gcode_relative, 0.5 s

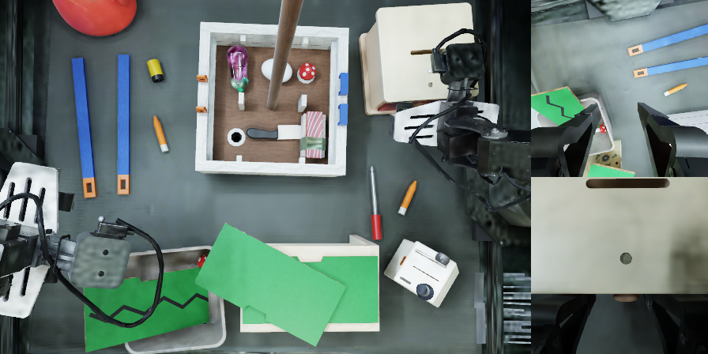R 132 -268 58, 43 4 -90, 8 -100 0, 50. L -50 243 208, 0 0 -100, 98 -17 0, 42. Camera -2 3 701, 3 -3 -100, 0 -100 3

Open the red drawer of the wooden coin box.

T1 G91 G1 X0.3 Y-0.2 Z0.5 A-0.3 B0.0 C0.0 S0.0
T2 G91 G1 X0.0 Y0.0 Z0.0 A0.0 B0.0 C0.0 S42.3
